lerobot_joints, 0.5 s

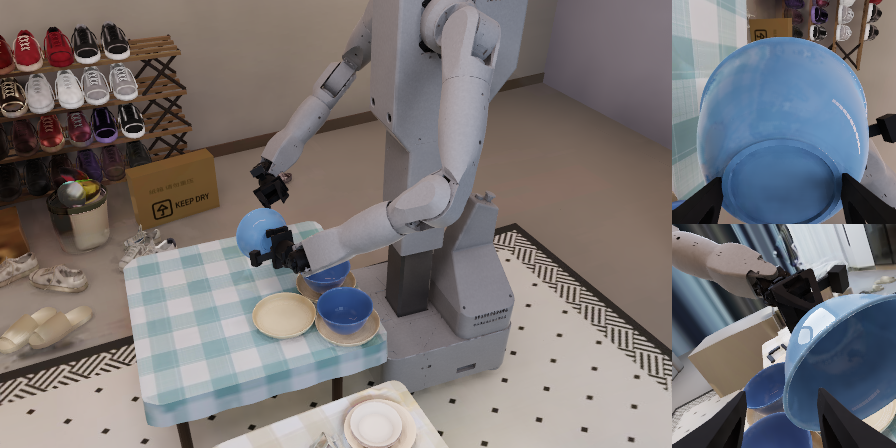R joints -12 -38 49 68 -56 12 69, 445 -105 279, 8 100 3, 89 -6 -45, 44. L joints 30 40 -74 -71 113 32 28, 500 51 246, 18 -94 -30, 4 -30 95, 71. Torso joints -293. Base. Camera 825 1534 1343, -28 -78 -56, -94 34 0
{"right_j1.pos": -12.4, "right_j2.pos": -37.9, "right_j3.pos": 48.5, "right_j4.pos": 67.8, "right_j5.pos": -56.1, "right_j6.pos": 11.7, "right_j7.pos": 68.6, "right_grip.pos": 49, "left_j1.pos": 30.4, "left_j2.pos": 40.4, "left_j3.pos": -74.3, "left_j4.pos": -71.4, "left_j5.pos": 112.7, "left_j6.pos": 32.2, "left_j7.pos": 27.7, "left_grip.pos": 79, "t1.pos": -292.8, "forward.pos": 0.0, "left.pos": 0.0, "turn_left.pos": 0.0}

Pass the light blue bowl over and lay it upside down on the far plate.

{"right_j1.pos": -11.8, "right_j2.pos": -39.4, "right_j3.pos": 47.9, "right_j4.pos": 67.5, "right_j5.pos": -57.0, "right_j6.pos": 12.3, "right_j7.pos": 70.4, "right_grip.pos": 50, "left_j1.pos": 34.5, "left_j2.pos": 43.0, "left_j3.pos": -75.9, "left_j4.pos": -76.6, "left_j5.pos": 111.8, "left_j6.pos": 34.5, "left_j7.pos": 7.5, "left_grip.pos": 35, "t1.pos": -292.8, "forward.pos": 0.0, "left.pos": 0.0, "turn_left.pos": 0.0}
